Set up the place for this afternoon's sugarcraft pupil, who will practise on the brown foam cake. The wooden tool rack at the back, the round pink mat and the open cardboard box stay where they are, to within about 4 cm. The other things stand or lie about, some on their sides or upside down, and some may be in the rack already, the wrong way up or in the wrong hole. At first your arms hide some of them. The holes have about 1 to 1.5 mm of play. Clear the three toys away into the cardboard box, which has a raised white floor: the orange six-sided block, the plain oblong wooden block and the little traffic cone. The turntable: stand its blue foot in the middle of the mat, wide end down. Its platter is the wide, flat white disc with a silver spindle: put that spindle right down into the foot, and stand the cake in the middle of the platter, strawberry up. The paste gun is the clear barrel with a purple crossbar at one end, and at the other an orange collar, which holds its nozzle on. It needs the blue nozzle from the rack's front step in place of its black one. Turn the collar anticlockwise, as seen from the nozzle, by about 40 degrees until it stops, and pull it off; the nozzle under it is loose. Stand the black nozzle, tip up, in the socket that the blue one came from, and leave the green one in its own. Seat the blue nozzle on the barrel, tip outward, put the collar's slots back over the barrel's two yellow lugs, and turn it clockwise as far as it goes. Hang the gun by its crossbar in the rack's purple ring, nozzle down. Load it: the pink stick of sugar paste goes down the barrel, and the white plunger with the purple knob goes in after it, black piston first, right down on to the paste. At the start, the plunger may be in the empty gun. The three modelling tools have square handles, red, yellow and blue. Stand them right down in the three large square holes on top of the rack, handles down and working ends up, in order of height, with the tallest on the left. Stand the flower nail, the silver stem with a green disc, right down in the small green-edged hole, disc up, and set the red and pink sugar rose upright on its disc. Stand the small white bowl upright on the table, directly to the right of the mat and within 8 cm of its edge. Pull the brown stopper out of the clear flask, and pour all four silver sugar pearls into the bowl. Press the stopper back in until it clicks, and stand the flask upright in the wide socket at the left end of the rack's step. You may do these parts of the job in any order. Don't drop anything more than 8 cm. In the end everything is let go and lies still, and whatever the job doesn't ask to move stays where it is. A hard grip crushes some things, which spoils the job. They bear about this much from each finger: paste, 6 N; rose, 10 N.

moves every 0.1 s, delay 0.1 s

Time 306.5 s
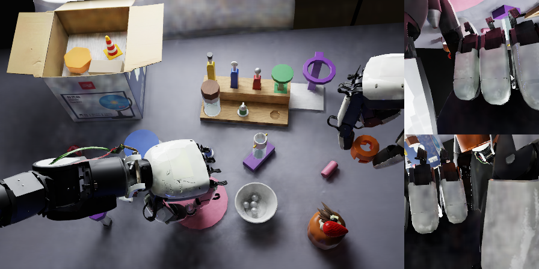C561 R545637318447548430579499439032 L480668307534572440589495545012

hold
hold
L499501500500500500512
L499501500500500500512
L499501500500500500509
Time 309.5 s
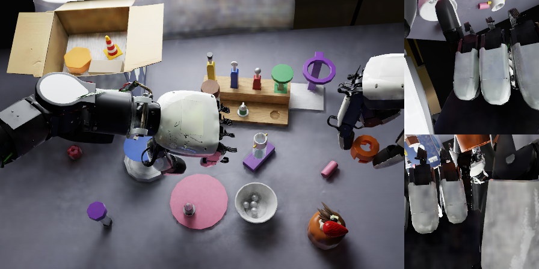C561 R545637318447548430579499439032 L483651321510582444599497514023

L506513515503509502500
L504513511502506501500
L503513508502505501500
L501513508501504501500
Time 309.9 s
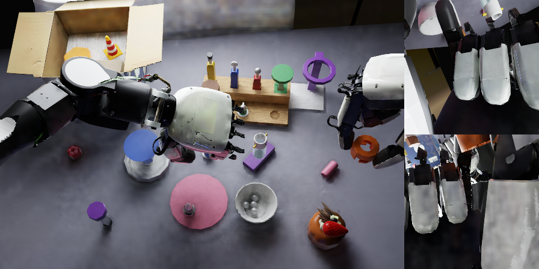C561 R545637318447548430579500439032 L486656327501585447600498500023

L501510507501504501500
L502508505501503501500
L501508505501503500500
L501508504501503500500
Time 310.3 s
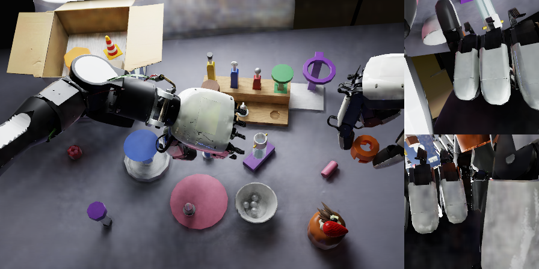C561 R545637318447548430579500439032 L487660329498586449600500495023

L501508504501502501500
L501506504501502501500
L501504503
L500502502
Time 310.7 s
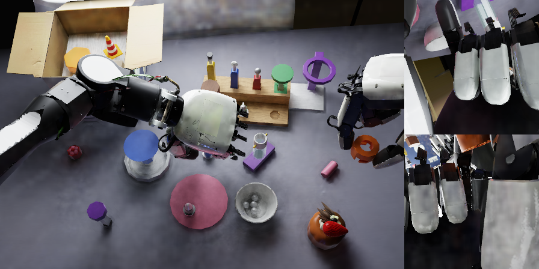C561 R545637318447548430579500439032 L487662330496586450600500492023

hold
hold
hold
L500506503
L501512507
